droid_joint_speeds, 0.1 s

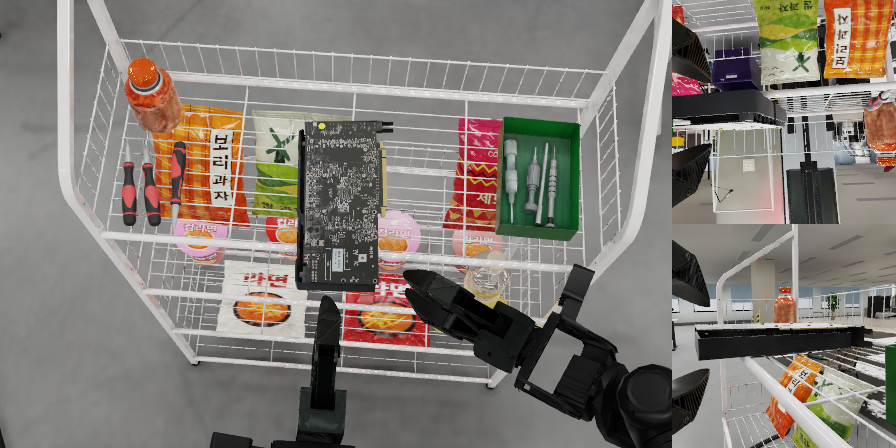R joints -11 -32 30 -71 -104 44 22, 452 -51 42, 45 88 -14, -8 -12 -99, 59. L joints 16 6 -49 -90 92 -51 -10, 412 49 40, 99 3 -14, 14 -7 99, 58. Camera 138 14 1090, 35 3 -94, 8 -100 0

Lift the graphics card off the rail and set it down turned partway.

[-0.05, 0.02, 0.03, 0.09, 0.02, 0.02, 0.06, 0.36, 0.02, -0.01, 0.08, -0.01, 0.14, 0.12, -0.13, 0.37]
